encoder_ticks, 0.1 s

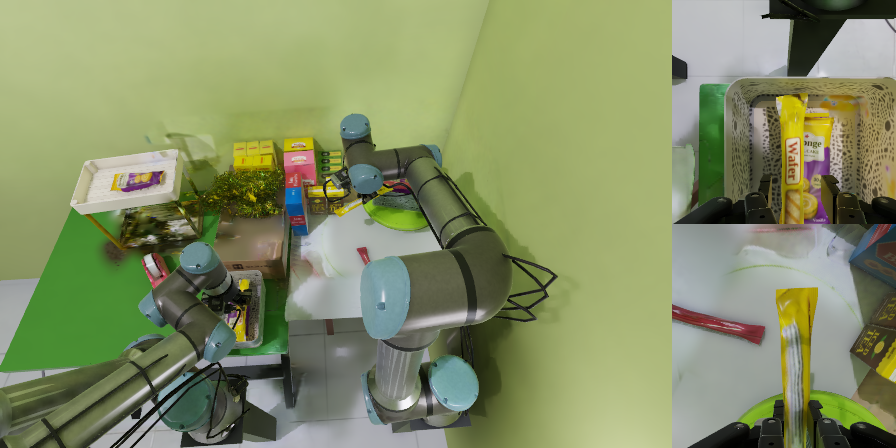R joints 95 -79 97 -111 -97 66, 555 -157 218, 6 -11 -99, 88 48 0, 21. L joints 49 -122 147 -115 -90 -41, 263 252 111, 1 0 -100, 0 100 0, 43. Camera -135 -48 1098, 56 -1 -83, -6 -100 -2
3125,1147,3150,790,948,2797,21,2607,665,3718,735,1025,1584,43

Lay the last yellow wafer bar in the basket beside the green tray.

3035,1267,2984,857,942,2972,22,2607,665,3718,735,1025,1584,44
